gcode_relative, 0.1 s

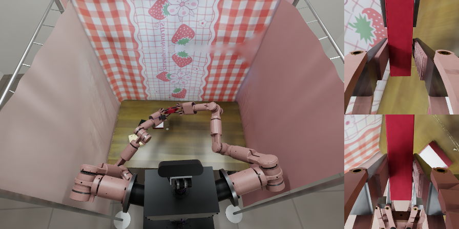R 582 -6 161, 35 72 -59, -65 -26 -71, 25. L 572 40 152, 68 -57 -45, -67 -24 -70, 28. Camera -191 27 1330, 53 -1 -85, -5 -100 -1

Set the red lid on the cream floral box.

T1 G91 G1 X0.0 Y0.0 Z0.0 A0.0 B0.0 C0.0 S20.3
T2 G91 G1 X0.3 Y0.5 Z0.2 A-0.1 B0.1 C-0.1 S20.9
